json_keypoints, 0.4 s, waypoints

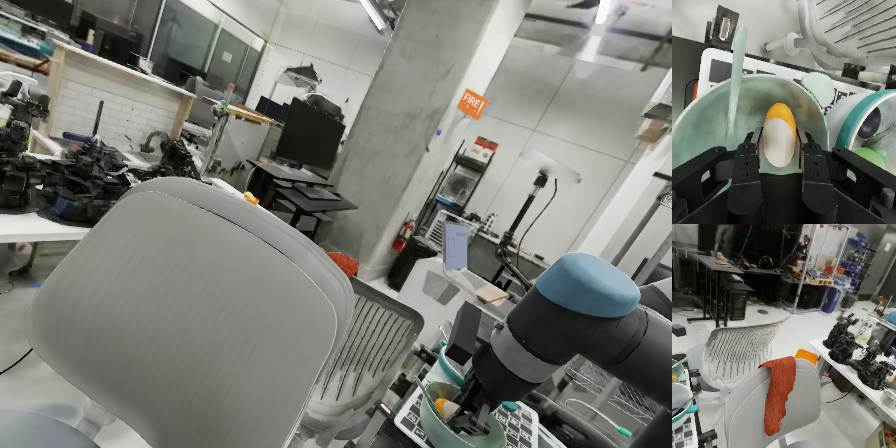R 258 82 224, 8 -33 -94, 19 -92 34, 28. Camera 305 605 520, 46 -85 -24, -75 -52 41
{"arm": {"points": [248.7, 121.9, 337.0, 253.7, 103.7, 216.1, 263.0, 59.8, 232.5]}}

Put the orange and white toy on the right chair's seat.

{"arm": {"points": [247.4, 125.0, 344.6, 254.7, 94.0, 228.5, 258.6, 75.6, 235.4]}}
